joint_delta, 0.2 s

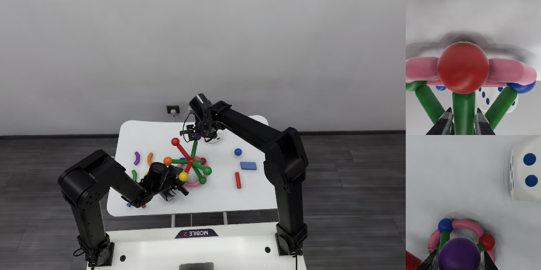R joints 36 115 94 -45 -3 23, 389 -23 161, 27 27 -93, 23 -95 -21, 33. L joints -40 108 25 48 5 -174, 284 35 57, 54 -60 -60, 75 67 0, 17. Camera -101 -23 925, 54 -2 -84, -5 -100 -1

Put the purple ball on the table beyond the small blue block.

R495491540473506494467 L500499500499500500483
